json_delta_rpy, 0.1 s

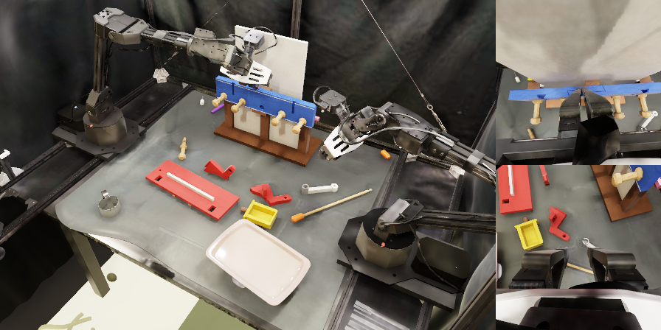R 64 -266 214, 18 55 -82, 96 -28 2, 24. L 239 29 232, 71 -1 -71, 0 -100 2, 0. Camera -682 -461 855, 64 36 -68, 49 -87 0

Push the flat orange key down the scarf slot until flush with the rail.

{"right": {"grip": 0.41}, "left": {"position": {"x": -0.1, "y": -0.4, "z": -1.4}}}
